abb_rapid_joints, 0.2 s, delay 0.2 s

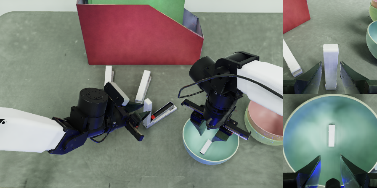R joints 30 88 66 -66 -1 66, 233 -168 85, -3 1 -100, -59 -81 1, 26. L joints -41 93 34 35 10 7, 308 -1 90, 55 -72 -42, -79 -61 0, 27. Camera -111 -6 691, 62 1 -78, 2 -100 0
T_ROB_R: MoveAbsJ [29.9,88.3,65.8,-66.3,-0.9,66.2], vmax, fine, tool0;
T_ROB_R: g_MoveTo 25.5;
T_ROB_L: MoveAbsJ [-41.0,92.8,33.8,34.8,10.4,6.6], vmax, fine, tool0;
T_ROB_L: g_MoveTo 26.6;

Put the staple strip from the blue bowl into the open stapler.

T_ROB_R: MoveAbsJ [30.5,86.4,64.2,-65.3,0.2,66.6], vmax, fine, tool0;
T_ROB_R: g_MoveTo 24.6;
T_ROB_L: g_MoveTo 25.4;
